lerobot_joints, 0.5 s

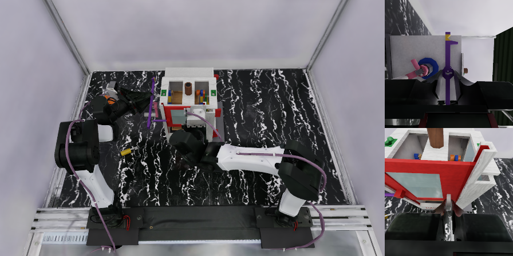R joints 65 98 63 0 62 29, 297 9 183, 97 -2 -25, -1 -100 5, 10. L joints 5 106 44 64 51 -92, 423 195 197, 70 -71 2, -1 1 100, 30. Camera -183 11 959, 52 1 -86, 0 -100 -1
{"right_j1.pos": 65.2, "right_j2.pos": 98.1, "right_j3.pos": 63.3, "right_j4.pos": 0.1, "right_j5.pos": 62.2, "right_j6.pos": 28.9, "right_grip.pos": 12, "left_j1.pos": 4.6, "left_j2.pos": 106.0, "left_j3.pos": 43.7, "left_j4.pos": 64.1, "left_j5.pos": 50.6, "left_j6.pos": -91.7, "left_grip.pos": 35}

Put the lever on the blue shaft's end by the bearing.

{"right_j1.pos": 65.2, "right_j2.pos": 98.1, "right_j3.pos": 63.3, "right_j4.pos": 0.1, "right_j5.pos": 62.2, "right_j6.pos": 28.9, "right_grip.pos": 0, "left_j1.pos": 4.3, "left_j2.pos": 106.9, "left_j3.pos": 45.7, "left_j4.pos": 62.4, "left_j5.pos": 51.1, "left_j6.pos": -91.7, "left_grip.pos": 0}
